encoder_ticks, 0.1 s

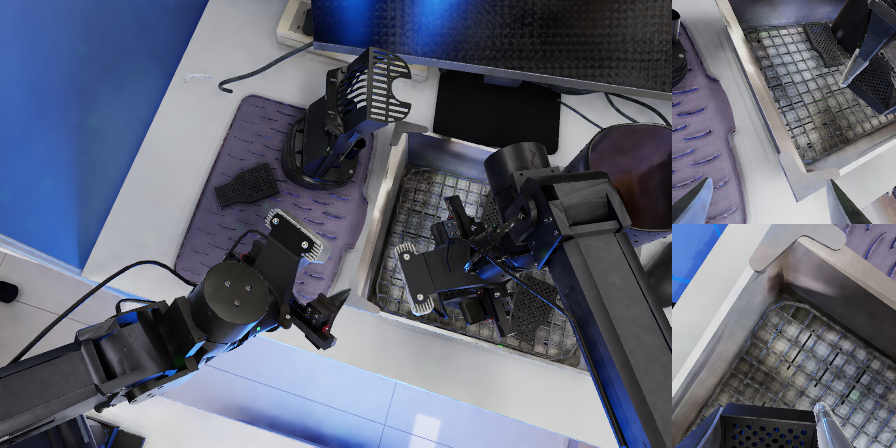R joints 25 114 102 -78 -20 -101, 326 -90 114, -18 31 -93, 82 57 3, 52. L joints -44 71 41 -7 -5 -24, 279 57 138, 61 -49 -62, -40 -87 30, 67. Camera 165 -1 771, 28 9 -96, 29 -96 -1
2336,3350,3212,1162,1816,899,52,1551,2855,2517,1973,1995,1775,67

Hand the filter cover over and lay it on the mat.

2335,3343,3232,1154,1757,1028,36,1494,2826,2487,2068,1914,1657,67
